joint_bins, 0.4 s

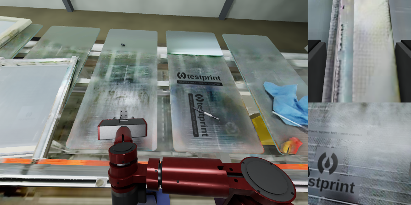R joints 150 -122 -7 48 28 -69 -87, 434 63 61, 59 17 -79, 7 -98 -16, 63. L joints -96 -43 78 -59 -71 45 42, 475 831 26, 70 3 -71, 3 -100 -2, 38. Camera 227 -34 548, 51 -6 -86, -6 -100 4

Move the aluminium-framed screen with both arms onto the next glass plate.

128 128 128 128 128 128 128 209 110 129 133 156 116 130 152 0
